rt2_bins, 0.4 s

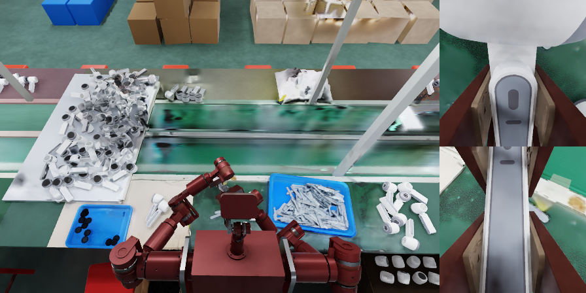R 430 46 127, 59 35 -73, 51 -86 0, 21. L 467 68 132, 6 2 -100, 50 -87 1, 21. Camera -115 45 1363, 57 2 -82, 1 -100 -1

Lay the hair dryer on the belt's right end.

0 128 128 128 128 128 128 255 128 128 128 128 128 129 108
